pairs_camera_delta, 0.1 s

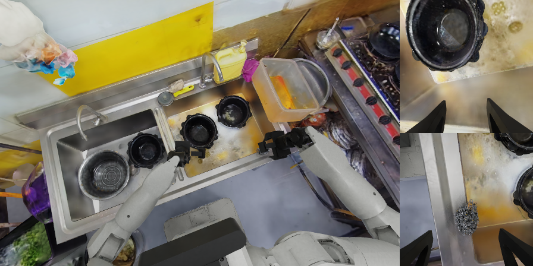R 306 68 982, -31 29 91, -23 -95 22, 72. L -73 74 1070, 8 -14 99, -4 99 14, 44. Camera 1312, 0 -30 -95

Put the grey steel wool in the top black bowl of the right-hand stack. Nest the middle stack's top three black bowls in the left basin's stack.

R: position x=+3 y=-4 z=-1 rotation rx=+0.5 ry=+0.6 rz=-0.4 grip=-1 | L: position x=+47 y=-20 z=+39 rotation rx=-10.1 ry=-7.0 rz=+13.9 grip=-1
